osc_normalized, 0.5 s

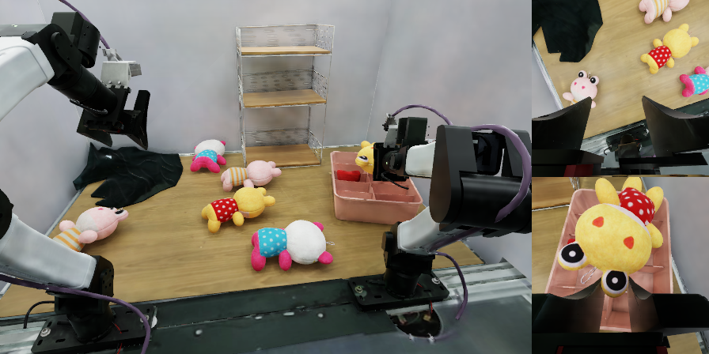R 293 -394 128, 88 -19 -44, -20 -98 3, 31. L 251 252 289, 66 -23 -72, -32 -95 0, 81. Camera -367 36 533, 86 -13 -50, -15 -99 0

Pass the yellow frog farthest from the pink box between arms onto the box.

[-0.001, 0.005, -0.023, 0.001, 0.000, -0.001, 1.00, 0.000, 0.000, 0.000, 0.000, 0.000, 0.000, -0.99]
